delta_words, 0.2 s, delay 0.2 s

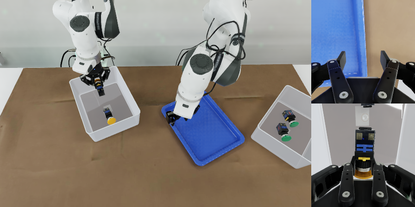R -261 778 645, -1 100 1, -90 -1 -44, 31. L 113 764 440, -8 100 1, -91 -7 -42, 64. Camera 874, 2 82 57, 100 -2 0

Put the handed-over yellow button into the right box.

R left 1 down 52 near 4 tipnear 1 close 31 L right 1 down 18 near 17 tipaway 1 ccw 2 tipright 7 open 1
